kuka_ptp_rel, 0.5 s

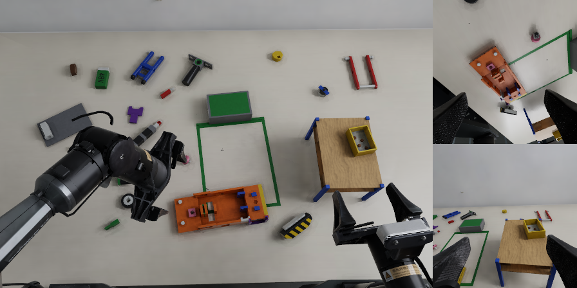R joints 10 0 0 -5 16 8, 182 -275 202, 97 15 -17, 14 -99 -7, 100. L joints -33 87 -58 -19 57 -93, 222 88 167, 7 -31 -95, 92 -34 18, 100. Camera 3 3 850, 41 -1 -91, -2 -100 0

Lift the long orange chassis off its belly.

L: PTP_REL {A1 -4.34, A2 6.96, A3 7.73, A4 -18.63, A5 -15.31, A6 0.28}
